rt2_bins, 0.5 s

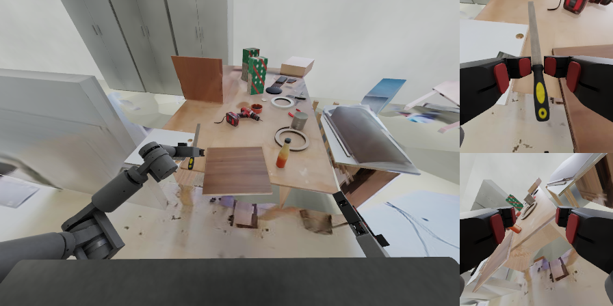R 466 -499 90, 98 -8 -18, -18 -69 -70, 106. L 802 228 77, 69 -7 -72, -10 -100 0, 4. Base. Head 0 46. Camera 138 2 737, 71 0 -71, 0 -100 -1

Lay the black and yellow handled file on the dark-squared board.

0 128 128 128 128 128 128 0 141 215 127 128 128 117 255 128 128 128 128 128
